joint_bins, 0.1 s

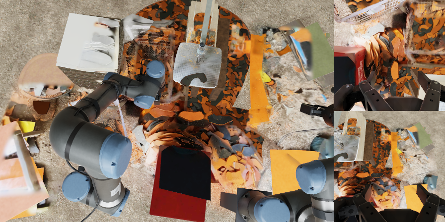R joints -72 -54 -112 -77 81 15, 376 -449 422, 47 -1 -88, 0 -100 1, 87. L joints -103 -112 -113 -46 90 -108, 489 133 26, 0 0 -100, 100 6 0, 81. Camera 61 32 1258, 27 4 -96, 13 -99 0

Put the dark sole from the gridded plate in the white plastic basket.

128 128 128 128 128 128 253 121 122 144 118 128 106 238
